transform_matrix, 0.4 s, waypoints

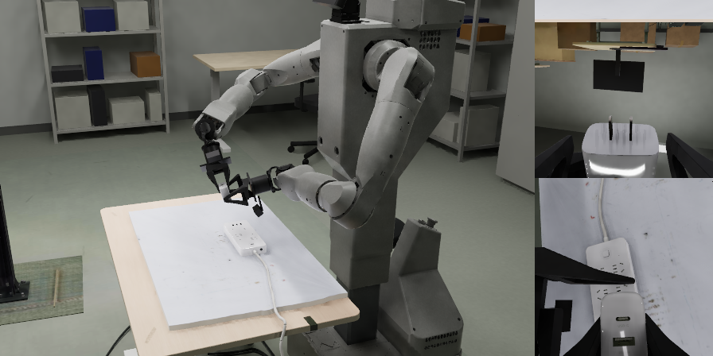R 464 -94 183, -10 62 -78, 95 -17 -26, 28. L 457 -92 162, 96 -18 -24, 17 98 -3, 71. Camera 967 1698 897, -32 -88 -34, -94 34 0
right matrix: 0.295 0.950 -0.099 0.464 0.768 -0.175 0.616 -0.094 0.568 -0.258 -0.782 0.183; gripper: 0.028
left matrix: -0.240 0.172 0.955 0.457 0.010 0.984 -0.175 -0.092 -0.971 -0.032 -0.238 0.162; gripper: 0.071

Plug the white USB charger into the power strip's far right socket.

right matrix: 0.293 0.951 -0.095 0.465 0.770 -0.176 0.614 -0.095 0.567 -0.253 -0.784 0.182; gripper: 0.000
left matrix: -0.290 0.175 0.941 0.427 -0.029 0.981 -0.192 -0.086 -0.957 -0.083 -0.279 0.171; gripper: 0.072
